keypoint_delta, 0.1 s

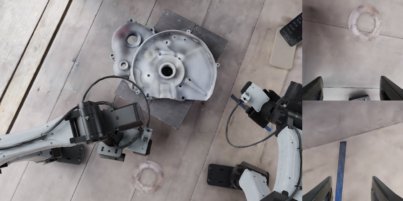R 324 979 145, -22 89 41, 61 -20 77, 44. L -76 876 6, 24 93 -27, -21 -22 -95, 63. Camera 1066, 0 99 15, 100 0 0

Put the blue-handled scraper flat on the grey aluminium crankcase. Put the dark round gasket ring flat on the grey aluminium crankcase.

R501497504513505486510514477 L530504462464514513464508524
